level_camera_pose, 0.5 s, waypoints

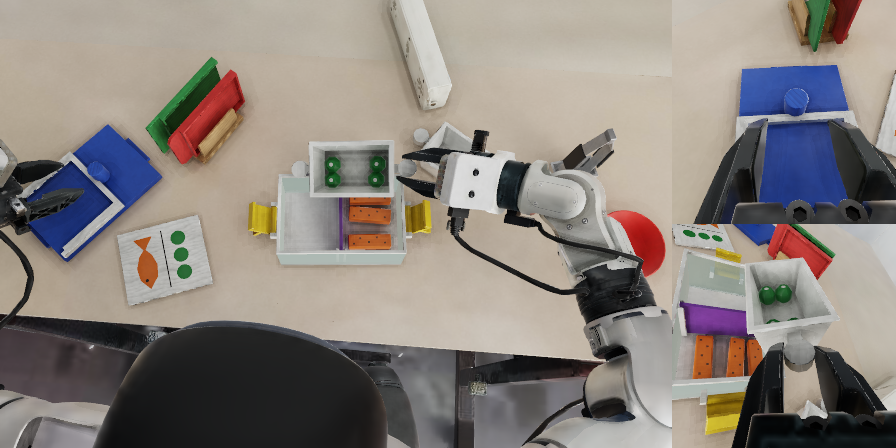R 82 568 244, -81 47 36, 14 -44 89, 20. L -334 629 255, 60 59 55, 68 0 -73, 41. Camera 682, 0 95 30, 100 0 0
R520642311419547536514456589020 L416657314560559555568500427041

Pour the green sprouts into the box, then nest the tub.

R519639308428545553503425567000 L416657314560559555568500427042
